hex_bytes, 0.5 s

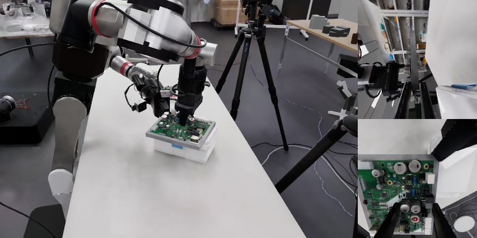R 32 507 861, -9 99 6, 42 -2 91, 61. L -45 531 943, 35 10 -93, -1 99 10, 16. Camera 749, 0 51 86, 100 0 0

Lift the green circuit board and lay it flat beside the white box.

7EF7C17FA8008008008BD8247F5838800800800E36
